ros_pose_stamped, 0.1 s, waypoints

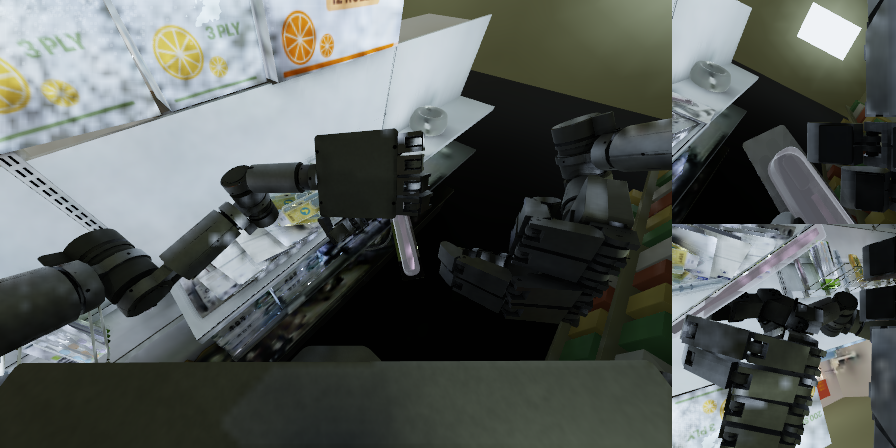R 222 -195 388, 50 78 -38, 29 -56 -78, 65, tips -107 -38 151, -136 -105 151, -115 -127 153, -51 -80 42, -35 -101 42. L 367 -113 376, 70 -39 -60, 19 -70 68, 22, tips -108 60 139, -115 94 136, -78 95 135, -47 84 41, -28 103 41. Base. Camera 36 -1 688, 63 0 -77, 0 -100 0
right_pose: {position: {x: 0.2219, y: -0.1954, z: 0.3876}, orientation: {x: -0.830, y: -0.003, z: -0.303, w: 0.469}}
right_gripper: {position: 0.0648}
right_thumb: {thumb_x: -0.1071, thumb_y: -0.0377, thumb_z: 0.1514}
right_index: {index_x: -0.1355, index_y: -0.1046, index_z: 0.1514}
right_middle: {middle_x: -0.1153, middle_y: -0.1266, middle_z: 0.1526}
right_ring: {ring_x: -0.0514, ring_y: -0.0800, ring_z: 0.0416}
right_little: {little_x: -0.0346, little_y: -0.1012, little_z: 0.0420}
left_pose: {position: {x: 0.3670, y: -0.1128, z: 0.3761}, orientation: {x: 0.864, y: 0.228, z: 0.323, w: 0.311}}
left_gripper: {position: 0.0222}
left_thumb: {thumb_x: -0.1078, thumb_y: 0.0598, thumb_z: 0.1388}
left_index: {index_x: -0.1148, index_y: 0.0943, index_z: 0.1356}
left_middle: {middle_x: -0.0780, middle_y: 0.0955, middle_z: 0.1347}
left_ring: {ring_x: -0.0466, ring_y: 0.0836, ring_z: 0.0406}
left_little: {little_x: -0.0281, little_y: 0.1032, little_z: 0.0415}
base: {forward: 0.0000, left: 0.0000, turn_left: 0.000}

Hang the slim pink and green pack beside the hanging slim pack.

right_pose: {position: {x: 0.2087, y: -0.1806, z: 0.3848}, orientation: {x: -0.830, y: -0.009, z: -0.279, w: 0.482}}
right_gripper: {position: 0.0617}
right_thumb: {thumb_x: -0.1060, thumb_y: -0.0378, thumb_z: 0.1514}
right_index: {index_x: -0.1340, index_y: -0.1033, index_z: 0.1512}
right_middle: {middle_x: -0.1142, middle_y: -0.1254, middle_z: 0.1525}
right_ring: {ring_x: -0.0518, ring_y: -0.0802, ring_z: 0.0404}
left_pose: {position: {x: 0.3668, y: -0.1130, z: 0.3758}, orientation: {x: 0.866, y: 0.231, z: 0.321, w: 0.306}}
left_gripper: {position: 0.0186}
left_thumb: {thumb_x: -0.1078, thumb_y: 0.0596, thumb_z: 0.1390}
left_index: {index_x: -0.1149, index_y: 0.0945, index_z: 0.1364}
left_middle: {middle_x: -0.0778, middle_y: 0.0953, middle_z: 0.1346}
left_ring: {ring_x: -0.0471, ring_y: 0.0839, ring_z: 0.0393}
left_little: {little_x: -0.0282, little_y: 0.1032, little_z: 0.0412}
